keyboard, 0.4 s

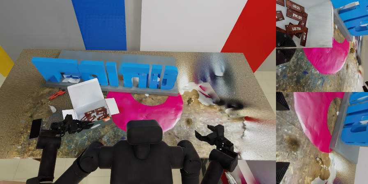R 473 1098 421, -31 59 75, 93 1 38, 103. L -315 1094 439, 78 54 33, 39 1 -92, 2. Camera 1258, 2 83 55, 100 -2 0

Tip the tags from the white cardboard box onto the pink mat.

L> d37 r26 w17 i7 e10 j8 x2
